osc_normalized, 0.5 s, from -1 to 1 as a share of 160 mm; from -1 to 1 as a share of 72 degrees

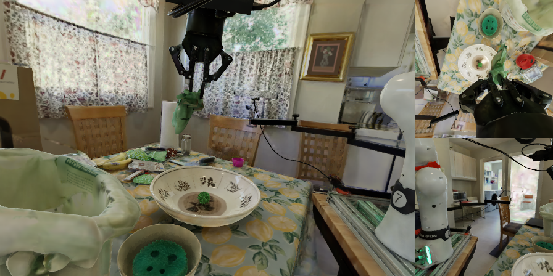R 521 10 347, 9 -15 -98, 99 13 7, 21. Camera 424 465 346, 14 -97 -22, -98 -16 8

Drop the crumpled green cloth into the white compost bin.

[0.354, 0.685, 0.378, 0.041, 0.044, 0.287, 1.00]
